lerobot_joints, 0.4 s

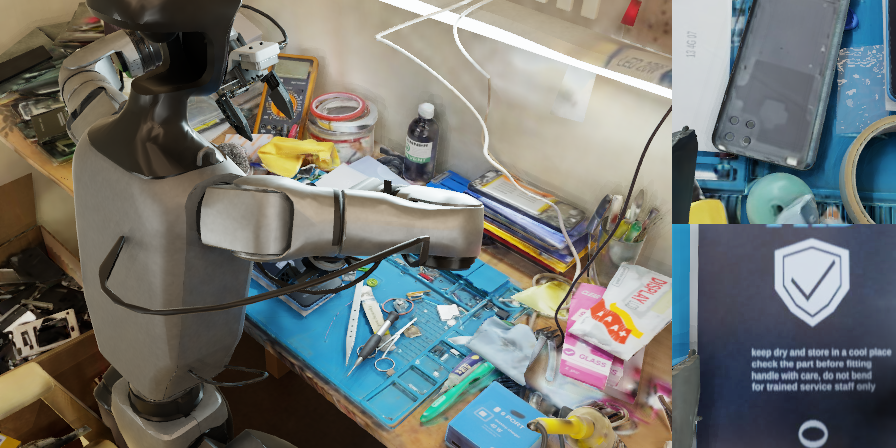R joints -78 -55 91 -33 66 34 1, 174 -5 22, 1 56 -83, 100 -2 -1, 71. L joints -49 80 -26 5 -35 18 -84, 274 170 145, 4 -71 -70, -100 -6 1, 79. Camera -356 -607 752, 55 55 -63, 71 -70 0
{"right_j1.pos": -78.1, "right_j2.pos": -55.1, "right_j3.pos": 91.3, "right_j4.pos": -33.4, "right_j5.pos": 66.5, "right_j6.pos": 34.3, "right_j7.pos": 0.6, "right_grip.pos": 89, "left_j1.pos": -48.7, "left_j2.pos": 80.0, "left_j3.pos": -26.1, "left_j4.pos": 5.3, "left_j5.pos": -34.9, "left_j6.pos": 18.2, "left_j7.pos": -83.8, "left_grip.pos": 99}

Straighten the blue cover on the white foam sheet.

{"right_j1.pos": -78.2, "right_j2.pos": -54.1, "right_j3.pos": 91.7, "right_j4.pos": -32.7, "right_j5.pos": 66.8, "right_j6.pos": 35.0, "right_j7.pos": 0.3, "right_grip.pos": 100, "left_j1.pos": -48.7, "left_j2.pos": 80.0, "left_j3.pos": -26.1, "left_j4.pos": 5.3, "left_j5.pos": -34.9, "left_j6.pos": 18.2, "left_j7.pos": -83.8, "left_grip.pos": 100}
